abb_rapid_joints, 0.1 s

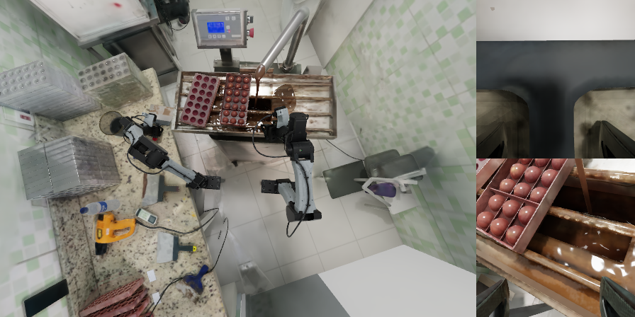R joints 8 67 77 -56 -27 -1, 288 -112 308, 53 54 -65, 44 -84 -32, 64. L joints 54 126 89 -42 21 58, 315 561 15, 39 -6 -92, -11 -99 2, 64. Camera 36 -21 1075, 11 5 -99, 7 -100 -4
T_ROB_R: MoveAbsJ [8.2,67.4,76.6,-56.5,-26.9,-1.0], vmax, fine, tool0;
T_ROB_R: g_MoveTo 63.6;
T_ROB_L: MoveAbsJ [54.1,126.5,89.4,-41.9,20.6,57.6], vmax, fine, tool0;
T_ROB_L: g_MoveTo 63.9;

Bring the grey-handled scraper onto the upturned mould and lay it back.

T_ROB_R: g_MoveTo 63.8;
T_ROB_L: MoveAbsJ [54.8,123.3,92.9,-49.0,20.6,58.4], vmax, fine, tool0;
